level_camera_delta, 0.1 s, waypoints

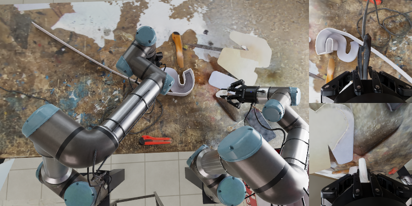R 329 1238 289, -74 64 19, -25 0 -97, 28. L -30 1229 432, 0 100 0, -98 0 -20, 39. Camera 1333, 0 98 19, 100 0 0

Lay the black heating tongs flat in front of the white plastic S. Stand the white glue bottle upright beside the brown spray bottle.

R556499460500495500472 L533499436500550500461
